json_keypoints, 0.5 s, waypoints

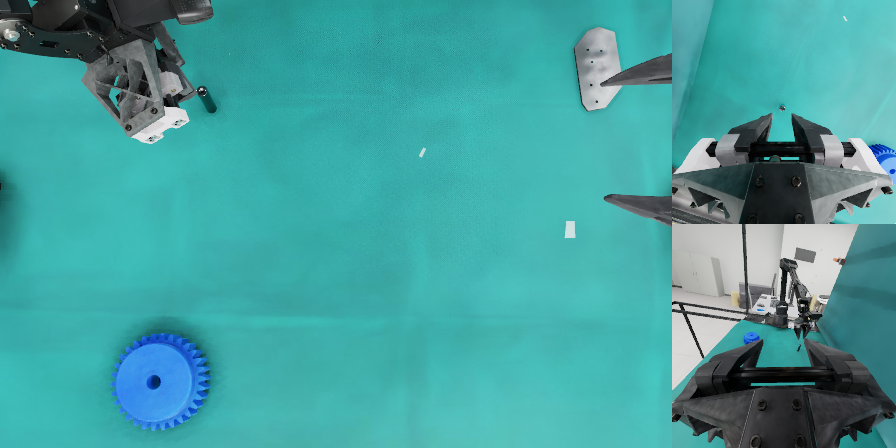R 0 -182 298, 0 100 -3, 98 1 18, 70. L 134 162 100, 16 -37 -92, -92 -39 0, 31. Camera -133 2 686, 20 1 -98, 0 -100 -1
{"right": {"points": [0.4, -302.1, 301.7, -44.2, -182.5, 290.2, 44.6, -181.9, 306.2]}, "left": {"points": [115.2, 206.3, 210.1, 111.2, 152.3, 100.1, 157.7, 172.1, 100.3]}}

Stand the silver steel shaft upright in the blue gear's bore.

{"left": {"points": [130.0, 193.7, 204.8, 124.6, 146.7, 91.7, 169.8, 167.4, 91.9]}}
